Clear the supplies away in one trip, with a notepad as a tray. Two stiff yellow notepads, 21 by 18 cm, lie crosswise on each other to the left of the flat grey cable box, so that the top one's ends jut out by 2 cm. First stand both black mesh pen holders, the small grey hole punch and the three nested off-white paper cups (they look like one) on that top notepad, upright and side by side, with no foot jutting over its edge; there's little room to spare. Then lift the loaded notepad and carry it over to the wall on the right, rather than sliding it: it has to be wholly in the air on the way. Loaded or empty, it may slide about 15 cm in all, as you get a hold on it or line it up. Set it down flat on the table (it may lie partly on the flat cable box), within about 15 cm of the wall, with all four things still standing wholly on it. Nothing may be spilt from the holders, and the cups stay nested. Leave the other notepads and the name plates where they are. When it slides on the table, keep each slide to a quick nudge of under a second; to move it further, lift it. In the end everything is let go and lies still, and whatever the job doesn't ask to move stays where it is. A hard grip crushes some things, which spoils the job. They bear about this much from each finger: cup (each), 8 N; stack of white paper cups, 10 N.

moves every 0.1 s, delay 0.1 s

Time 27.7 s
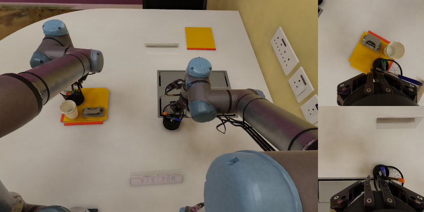C558 R536694361496600504400496499026 L414692398497600498414496449006

R500499500500500500474 L501499501501500500520
R500499501500500500474 L501499501501500500520
L500500500500500500520
R500499501500500500482 L500494499500500500515
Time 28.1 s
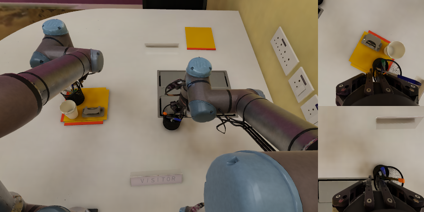C558 R536694361496600504400496499012 L415692398497600498414496449018

R500499500500500500495 L500488499
R500494500500500500495 L500469499
R500489500500500500495 L500451500
R491479505 L492441498501496499500
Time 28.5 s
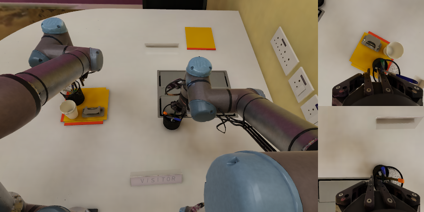C558 R536694361496600504400496499006 L415689398497600498414496449026

R482471510 L485437495502492499500
R462475521 L469451491505479497500
R444481531 L457467487507467495500
R429490539499500499495 L445483483509458494500
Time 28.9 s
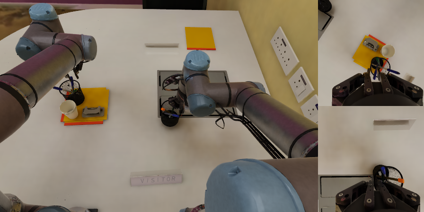C558 R531688364496600504400496499006 L412675397498600500418498443026

R420496544 L438495481511452493500
R415500546 L434501479511450493500
R413501547498500500495 L431504478512449493500
R411502548 L434509479512447492500
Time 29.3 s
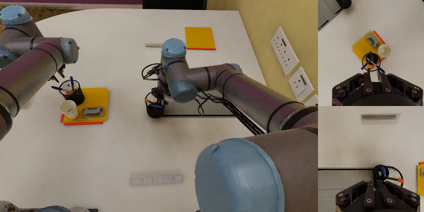C558 R513686374497600503400497499006 L398673393501600509444508417026

R411503548 L436512479513445492500
R410503548498499500495 L446525482518452491500
R410503547 L454536483523458491500
R408503543 L473553488529472492500
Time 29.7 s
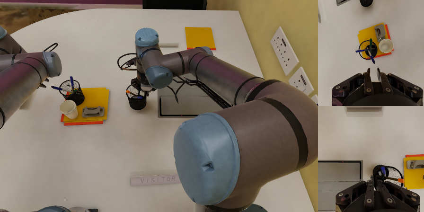C558 R492686385497600502400497499006 L383676388501598521485521403026

R406503538 L489566492534483494500
R404503528498500500495 L502571495534491496500
R402503519 L511572496533496498500
R407504510 L513559496527498499500
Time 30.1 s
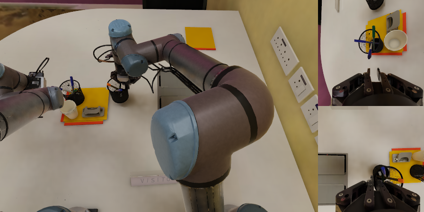C558 R470686394497600501400497499006 L379690386499589546503546411026

R413504504 L513547496522499499500
R430510500 L510532496514500499500
R445516499 L506520497509500500500
R464521498 L503511498504500500500
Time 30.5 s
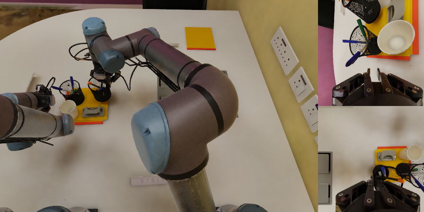C558 R449686395497600500400497499006 L381701386498578562504562422026

R478524498 L502507499
R488520499 L501504499
R494515499 L500504499
R497509499 L500503499
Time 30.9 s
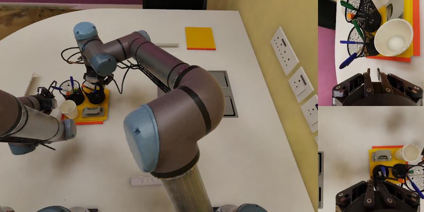C558 R442691395497600500400497499006 L382703386498576565504565424026

R498506499 L500502499
R499505499
R499504499
R500504499
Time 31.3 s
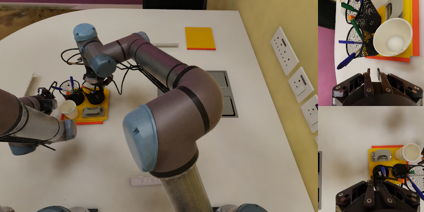C558 R442692395497600500400497499006 L382704386498576564504564424026

R500503499
hold
hold
hold
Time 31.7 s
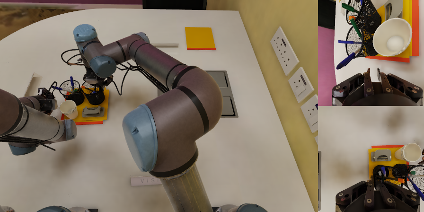C558 R442693394497600500400497499006 L382704385498577564504564423026

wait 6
R500499500500500500521
R500499500500500500521
R500499500500500500521
R500499500500500500521
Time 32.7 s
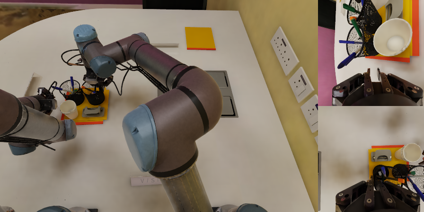C558 R442693394497600500400497499008 L382704386498577564504564424026

R500493500500500500516
R500486501
R500467501
R500448502
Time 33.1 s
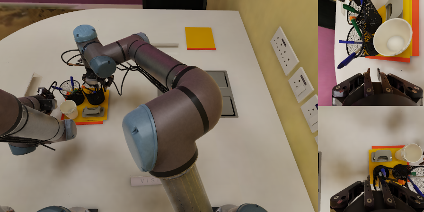C558 R442692394497600499400497499027 L382704386498577564504564424026

R506442501500509500500
R513443500500518500500
R519456499500533500500
R524468499499546500500
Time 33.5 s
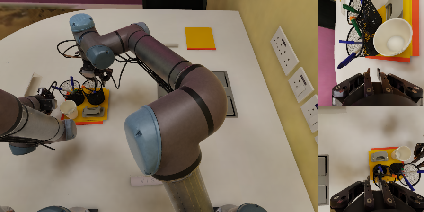C558 R443681394497600499400497505026 L382704386498577564504564424026

R528480499499556500500
R531490498499562500500
R532496498499564500500
R533499498499566500500
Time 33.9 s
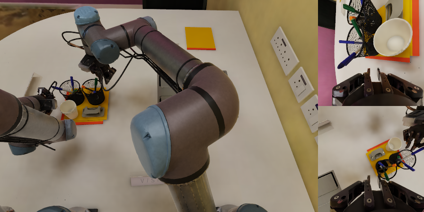C558 R449676394497600499411498546026 L382704386498577564504564424026

R531503499499566500500
R529506499498567500500
R526513499499565500500
R524520499499563500500
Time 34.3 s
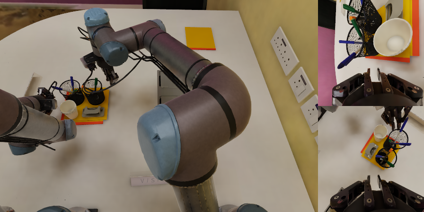C558 R456677393498600499448499586026 L382704386498577564504564424026

R513543499499547500500
R504565499500532500500
R494577499500518500500
R487584499500509500500
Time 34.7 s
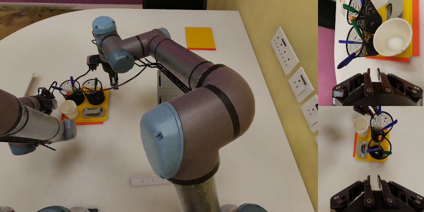C558 R460686393497600499488500599026 L382704386498577564504564424026

R486570499500504500500
R487556499
R491537500
R495522500
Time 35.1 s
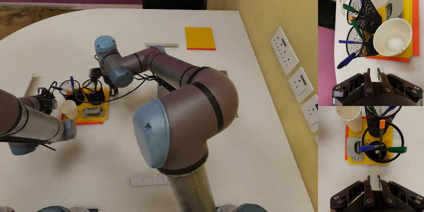C558 R457704393497600499493501600026 L382704386498577564504564424026

R497511500
R499505501
R500502501
hold
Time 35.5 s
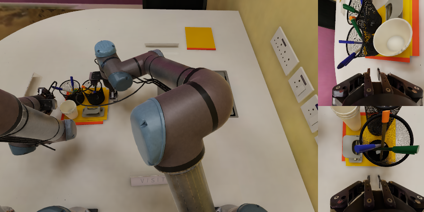C558 R456708392497600499494501600026 L382704386498577564504564424026

hold
hold
hold
R495504500500500500540 L505505501500500500474
R490508500500500500540 L511510501500500500474
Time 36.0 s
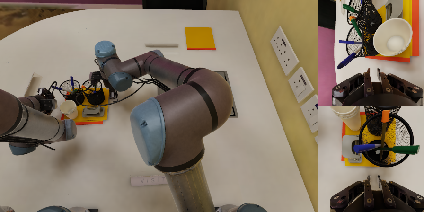C558 R456708393497600499494500600026 L382704386498577564504564424026

R483515499500500500540 L517516501500500500474
R478519500501500501540 L521521500
R480519500501500501540 L518521500500500500483
R483519500501500501539 L514521500
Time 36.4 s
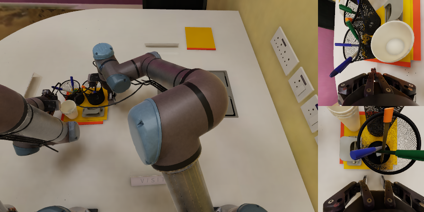C558 R453711392497600499494500600056 L386707386498577564504564424001

R488517500500500500524 L509519500
R492515500500500500522 L506517500
R495511500500500500519 L503513500
R497506500500500500508 L502509500
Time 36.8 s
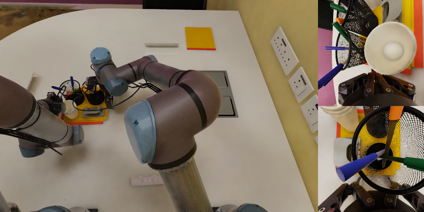C558 R450716392497600500494500600084 L388711386498576564504564424000

R498503501 L501505499
L500503499
L500502499
L500502499
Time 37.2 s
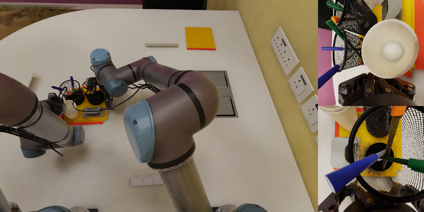C558 R449717392497600500494500600088 L388713386498576565504565424000

L500502499
L500502499
R499499500 L501500499
L501497499
R497499499 L503497499
R495499499 L505498499
R494499499 L505498499
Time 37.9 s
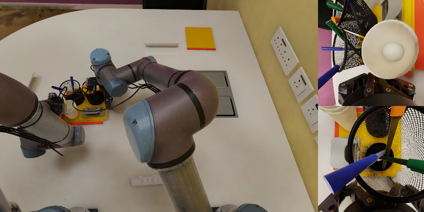C558 R449717392497600500494500600088 L389713386498576564504564424000

R494499500 L505498500
R494498500 L505498500
R495498500 L504497500
R495497500 L504496500
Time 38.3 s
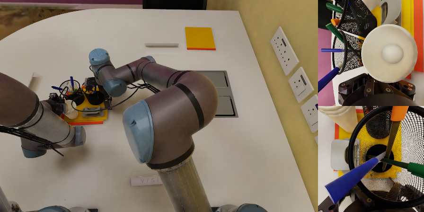C558 R448717392497600500494500600088 L390713386498577564504564423000

R495495500 L504495500
R495492500 L504492501
R496489500 L503490501
R496485500 L503487501
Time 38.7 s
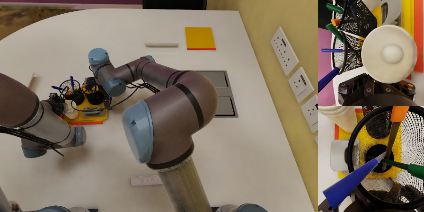C558 R448717392498600499494500600088 L390712386497577564504564423000

R495481500 L503485501
R495479500 L503484501
R495479500 L503484500
R495482500 L503487500
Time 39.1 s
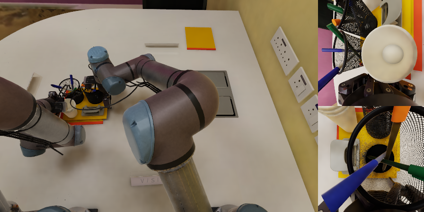C558 R448714392498600499494501600088 L390709386497577564504564423000

R495485500 L503489500
R495488500 L503492500
R495491500 L503495501
R495492500 L503496501
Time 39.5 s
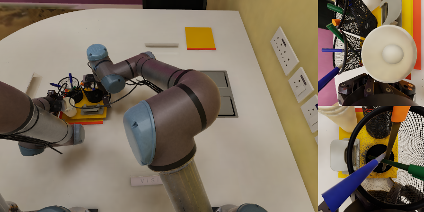C558 R448712392498600499494501600088 L390707386497577564504564423000

R495493500 L503497501
R495494500 L503498501
R495494500 L503498501
R495494500 L503498501
R495494500 L503498501
R499494499 L507498501
R502494497501501501500 L511498501501502499500
R511494493501503501500 L519498500501504499500
R518495489501505501500 L527498500501506499500
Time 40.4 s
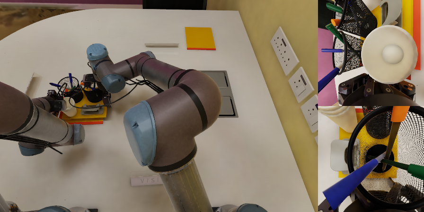C558 R449711392498600499494501600088 L390707386497577564504564423000

R531494483501508501500 L539498499500510499500
R541494478501510501500 L550497499500512499500
R553494472501513501500 L563497499500515499500
R563494467501516502500 L573497498501517499500
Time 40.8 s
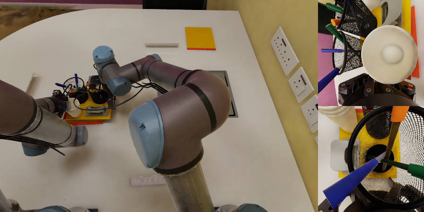C558 R456711388498600500500500600088 L398707386501577564500564423000

R570495463501518502500 L581497498501519499500
R574495461501519502500 L587497497501520499500
R575495460500519501500 L590497496500520500500
R576495460500519501500 L592497496500521500500
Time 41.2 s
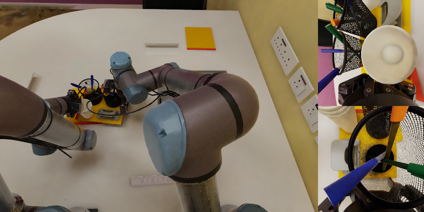C558 R474711381498600500514500599088 L415707386510577563489564424000

R576495460501519501500 L593497495500521500500
R575495460501520501500 L594497495500521499500
R575495460501520501500 L595497494500521499500
R575495460501520501500 L595497494500521499500
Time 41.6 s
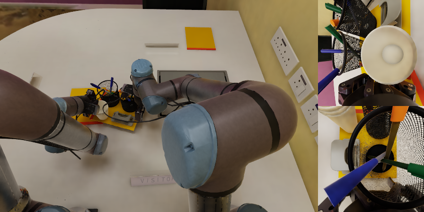C558 R493710371498600500530501595088 L436707386520577561476564427000

R574495461501520501500 L596497494500521499500
R573495462501519501500 L596497494500520499500
R567496465502518501500 L591497493500519499500
R562496468502517501500 L585498493500518500500
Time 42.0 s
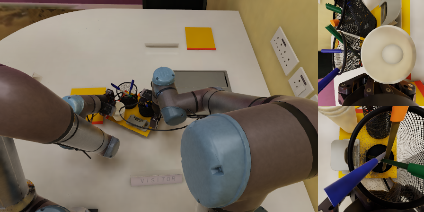C558 R512710362498600500545501589088 L458706386530577557465564432000

R552497473501514501500 L573499493500515500500
R543497478501512501500 L563499494500513500500
R532497484501509501500 L549499495500510499500
R524497488501507501500 L538499496500508499500
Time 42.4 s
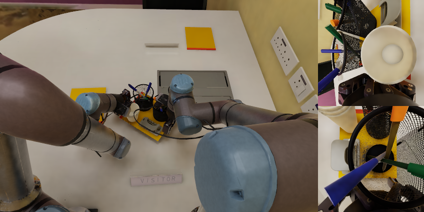C558 R526710355498600501556501583088 L476706386537577553457564437000

R515497493501505501500 L526499497500506499500
R508497497501503501500 L517499497500504499500
R503497500 L511499498
R500497501 L507499498
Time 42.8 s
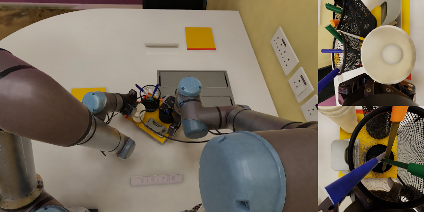C558 R531710353498600501560501580088 L482706385540576551454565439000

R499497502 L505499498
R498497503 L504499498
R498497503 L504499498
R498497503 L504499498
R501497501501501501500 L508499498500502500500
R505497499501502501500 L513499497500503500500
R511497496502504501500 L521499497500505500500
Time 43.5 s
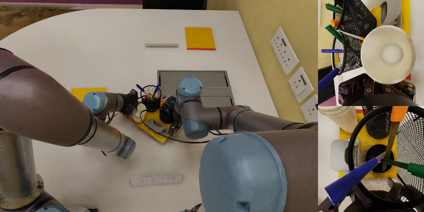C558 R532710352498600501560501580088 L483706385540576551454565439000

R515497494502505501500 L528499496499506500500
R525497490502508500500 L541499495499509500500
R533497485501510500500 L552499493499511499500
R544497480501513500500 L567499492499514499500
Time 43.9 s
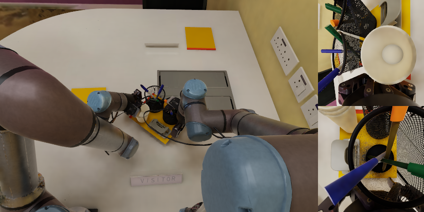C558 R536710350498600501563501577088 L489706385542577549451564441000

R553497476501515500500 L579499490500516499500
R559497473502517501500 L589500489500518499500
R563497471502518501500 L595500487500519500500
R565497470502519501500 L598500486499520500500
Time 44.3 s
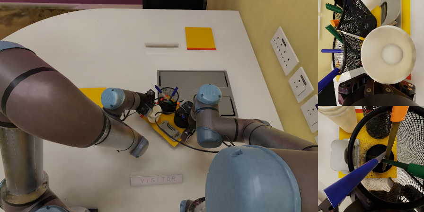C558 R548710344498600501572501569088 L506706384547576544445565447000

R565497470502519501500 L600500485499520500500
R565497470501519500500 L601499484499521500500
R564498470501519500500 L602499483499521499500
R564498470501519500500 L602499482499521499500
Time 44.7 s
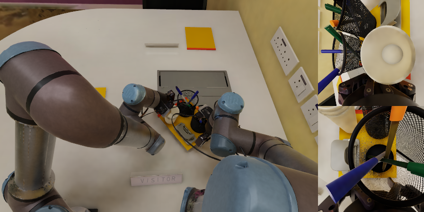C558 R565709337498600502582501557088 L528706383553577536437564457000

R564498471501519500500 L603500481499521499500
R564498471502519500500 L603500480499521500500
R564498472502519500500 L603500480499520500500
R564498473502519500500 L603500479499520500500
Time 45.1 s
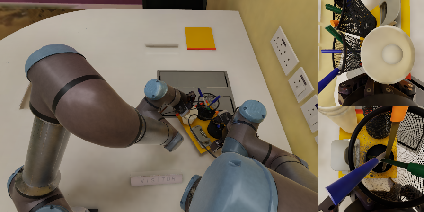C558 R580709330499600502590500543088 L552706381559576527431564467000

R564498474502519500500 L603500478499520500500
R563498475501520500500 L604500477500521500500
R563498475501520500500 L604500476500521500500
R563498476501520500500 L604500475499521500500
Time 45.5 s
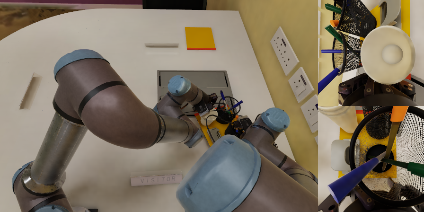C558 R596710323499600502596500528088 L576706378562577517426564479000

R563498476501519500500 L604500474499521500500
R562498478501518500500 L600500474499520500500
R560497480502518500500 L596499474499519499500
R553497483502517499500 L586499476499518499500
